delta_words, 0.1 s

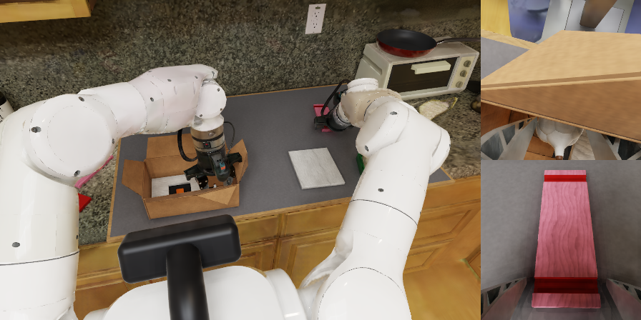R 309 666 851, -2 77 64, 100 0 3, 72. L -62 628 534, 5 100 -8, -90 1 -44, 40. Camera 735, 0 69 72, 100 0 0

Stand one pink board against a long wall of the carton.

R right 0 close 4 L left 1 down 1 tipaway 0 close 40
